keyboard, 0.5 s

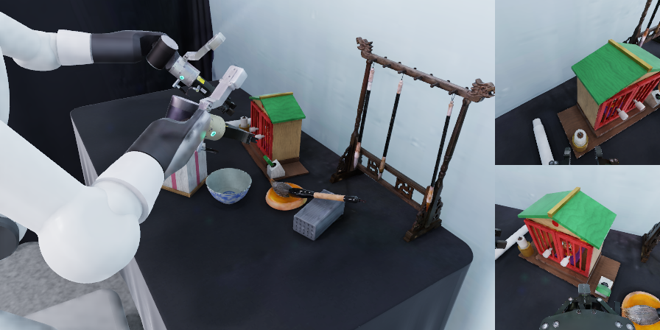R 6 496 912, 58 50 64, 74 1 -67, 0. L -53 519 1137, 77 64 -8, -10 -1 -100, 39. Camera 621, 0 54 84, 100 0 0

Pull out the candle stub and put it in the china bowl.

R> d7 r9 s59 i4 q2 l4
